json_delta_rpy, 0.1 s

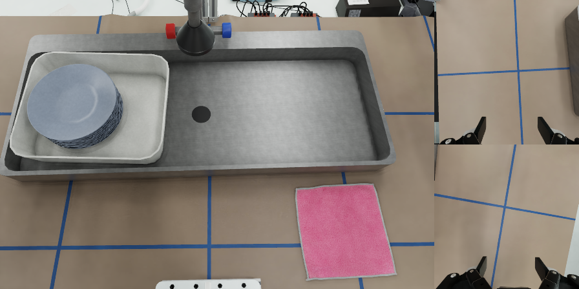R 485 -804 219, -4 -16 -99, 14 -98 16, 88. L 514 836 243, 5 3 -100, -6 -100 -3, 88. Camera 193 -13 801, 35 -2 -94, -2 -100 2

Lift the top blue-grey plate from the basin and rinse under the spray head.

{"left": {"position": {"x": 3.6, "y": -7.0, "z": -0.8}, "rotation": {"roll": 0.1, "pitch": 0.0, "yaw": -0.6}, "grip": 0.54}}
